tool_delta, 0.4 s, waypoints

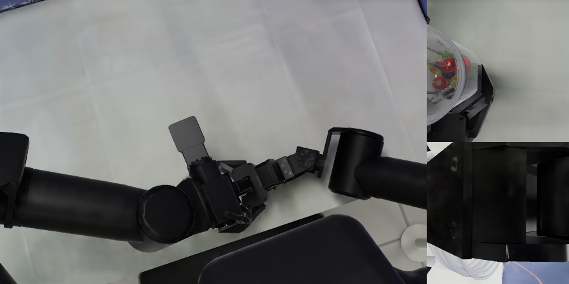R -16 1074 56, -90 21 -39, -40 0 92, 99. L -1 1014 63, 0 100 0, 92 0 39, 103. Camera 1106, 0 99 17, 100 0 0

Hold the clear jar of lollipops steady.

R500500500500500500482 L500501503500500500484
